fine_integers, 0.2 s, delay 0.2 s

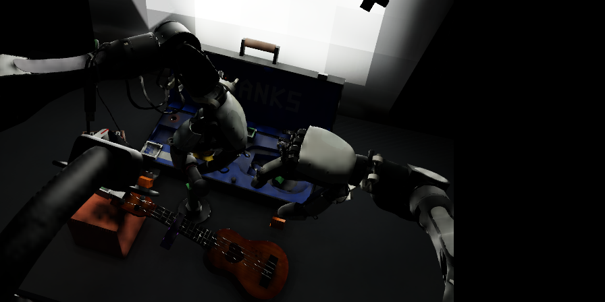R 384 -108 172, -71 56 -43, 24 76 60, 48, tips -48 -108 67, -47 -34 73, -30 -74 2, -42 -74 -12, -52 -71 -29. L 413 49 155, -54 37 -75, 39 -68 -62, 29, tips 11 -96 77, 11 -41 79, 18 -73 14, 36 -72 6, 55 -70 -2. Camera -148 -204 938, 60 20 -77, 31 -95 0
38379,-10800,17201,620,-21283,-8690,4830,-4766,-10774,6723,-4741,-3399,7320,-2984,-7435,216,-4159,-7370,-1157,-5215,-7132,-2939,41310,4926,15461,-23948,-7741,5793,2861,1095,-9600,7721,1121,-4122,7888,1835,-7290,1437,3632,-7228,554,5530,-7046,-170

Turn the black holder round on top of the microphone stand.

38402,-10815,17190,611,-21290,-8689,4518,-4758,-10860,6734,-4732,-3319,7337,-2984,-7435,216,-4159,-7370,-1157,-5215,-7132,-2939,41164,4667,15580,-24396,-4132,4620,1427,1093,-9609,7723,1120,-4118,7889,1834,-7290,1437,3632,-7228,554,5530,-7046,-170
